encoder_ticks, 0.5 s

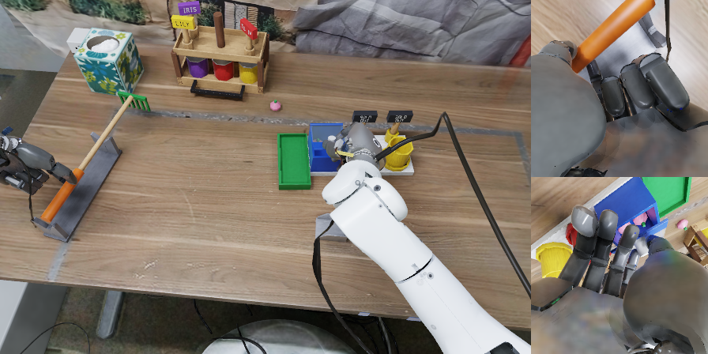R joints -32 -12 -43 -101 -1 -71 -24, 641 -29 110, 69 60 -41, 60 -79 -15, 15, tips -75 150 231, -75 176 229, -92 134 186, -105 129 162, -107 128 139. L joints 18 70 42 -77 -18 55 -48, 479 495 96, -27 -71 -65, 11 65 -75, 17, tips -68 148 217, -69 178 218, -36 153 135, -15 153 131, 1 157 123. Camera 98 48 786, 54 7 -84, 12 -99 0
1683,1911,1563,894,2042,1241,1780,15,-75,150,231,-75,176,229,-92,134,186,-105,129,162,-107,128,139,2249,2849,2523,1176,1843,2679,1499,17,-68,148,217,-69,178,218,-36,153,135,-15,153,131,1,157,123

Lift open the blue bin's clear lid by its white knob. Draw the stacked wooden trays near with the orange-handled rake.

1834,1900,1534,951,2262,1141,1727,0,-75,150,231,-75,176,229,-92,134,186,-105,129,162,-107,128,139,2209,2761,2544,1038,1865,2820,1541,0,-68,148,217,-69,178,218,-36,153,135,-15,153,131,1,157,123
